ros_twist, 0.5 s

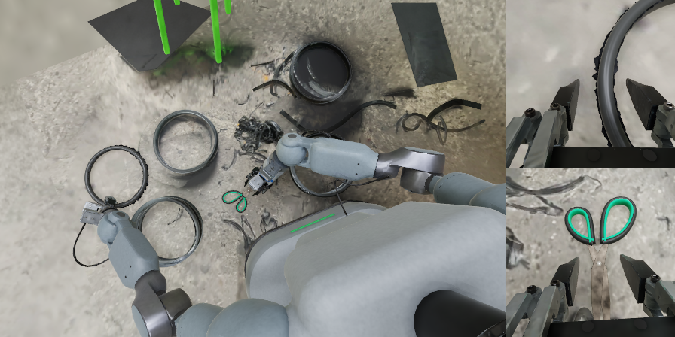R 218 153 45, -22 58 -78, 93 37 1, 46. L 386 718 17, 39 44 -81, 74 -67 0, 50. Camera 224 146 1115, 6 -3 -100, -38 -93 1

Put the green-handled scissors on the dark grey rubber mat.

right_twist: {linear: {x: 0.001, y: -0.001, z: -0.038}, angular: {x: 0.00, y: 0.00, z: 0.02}}
right_gripper: {position: 0.000}
left_twist: {linear: {x: 0.000, y: 0.000, z: 0.000}, angular: {x: 0.00, y: 0.00, z: 0.00}}
left_gripper: {position: 0.050}
